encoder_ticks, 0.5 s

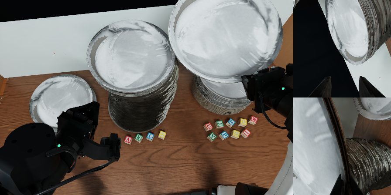R joints -17 87 140 -90 -20 68, 301 -276 490, 82 8 -57, -55 -21 -81, 4. L joints -34 76 130 -79 -10 100, 239 127 522, 84 -34 -42, -28 39 -88, 31. Camera 54 11 912, 46 -3 -89, -10 -99 -2
1854,3043,3645,1028,1821,2823,4,1661,2910,3528,1145,1938,3188,31

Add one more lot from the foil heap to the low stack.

1763,3005,3286,1241,1876,2915,1,1661,2911,3528,1145,1937,3185,32
